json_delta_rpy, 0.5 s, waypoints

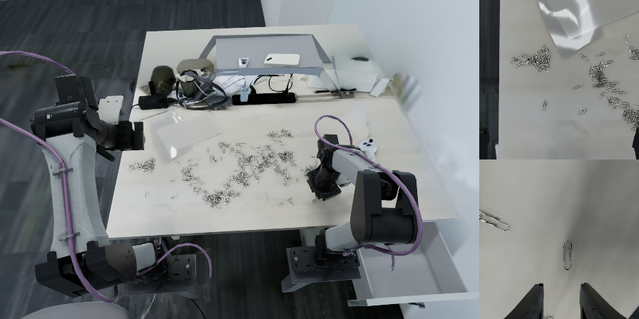R 205 -271 52, -1 -1 -100, -94 -33 1, 22. L 275 290 321, 49 -1 -87, -1 -100 1, 90. Camera -135 16 867, 52 -3 -85, -7 -100 0

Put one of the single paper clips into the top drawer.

{"right": {"position": {"x": -3.2, "y": -3.1, "z": -26.8}, "rotation": {"roll": 0.4, "pitch": -1.0, "yaw": -0.5}, "grip": 0.23}, "left": {"position": {"x": 0.1, "y": 0.0, "z": 0.1}}}
